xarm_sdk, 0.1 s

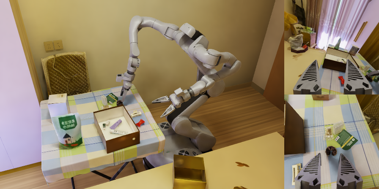R 471 -192 81, 30 -5 -95, -18 -98 0, 78. L 345 247 237, 94 -3 -34, 8 -95 30, 119. Camera 910 1480 1286, -29 -77 -56, -94 35 0
right.set_servo_cartesian([471.0, -191.7, 80.7, -180.0, -17.9, -10.1])
right.set_gripper_position(553)
left.set_servo_cartesian([344.9, 247.2, 237.5, 139.3, -63.0, 42.3])
left.set_gripper_position(844)

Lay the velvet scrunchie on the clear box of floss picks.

right.set_servo_cartesian([479.1, -194.4, 60.0, -180.0, -18.0, -8.7])
right.set_gripper_position(566)
